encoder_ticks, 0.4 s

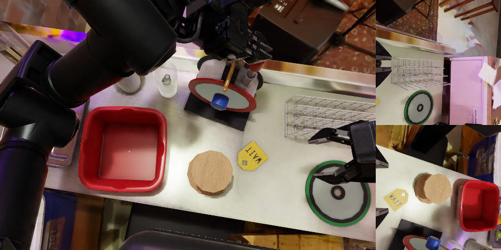R joints -12 -70 1 -147 -19 49 88, 279 -205 302, -12 48 -87, 97 23 0, 54. L joints -56 19 -41 -113 20 76 -58, 451 -68 337, 7 -77 -63, -100 -8 0, 10. Camera 183 25 802, 22 4 -97, 17 -99 0
1911,1252,2064,374,1829,2605,3050,54,1407,2263,1582,761,2271,2918,1392,10

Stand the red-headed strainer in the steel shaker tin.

1911,1252,2064,374,1829,2605,3050,55,1322,2243,1607,776,2329,2977,1397,3
